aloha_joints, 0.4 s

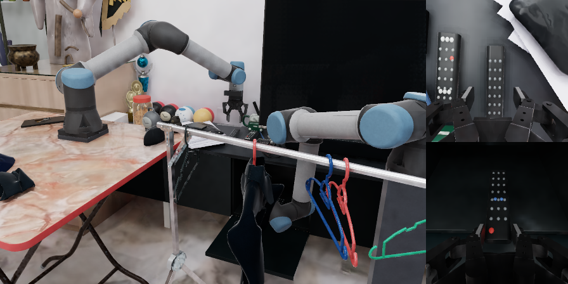R joints -128 15 71 -208 -128 44, 395 -112 314, 75 -4 -66, -5 -100 0, 38. L joints -220 -26 55 -114 -96 137, 684 174 656, -14 -1 -99, -7 100 0, 56. Camera -1228 -404 1229, 89 32 -33, 34 -94 0
[-3.834, -0.447, 0.967, -1.992, -1.669, 2.383, 0.65, -2.227, 0.266, 1.237, -3.638, -2.235, 0.770, 0.44]

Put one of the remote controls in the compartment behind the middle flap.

[-3.831, -0.406, 0.951, -2.014, -1.668, 2.385, 0.66, -2.229, 0.295, 1.131, -3.564, -2.235, 0.768, 0.00]
